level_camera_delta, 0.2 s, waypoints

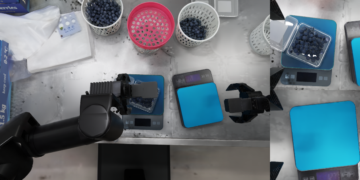R 410 795 34, -10 99 4, -8 -4 100, 103. L -15 743 63, 19 98 4, 5 3 -100, 98. Camera 878, 2 99 11, 100 -2 0

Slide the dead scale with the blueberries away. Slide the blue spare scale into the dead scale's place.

R500508501498495498500 L510506498499504503499
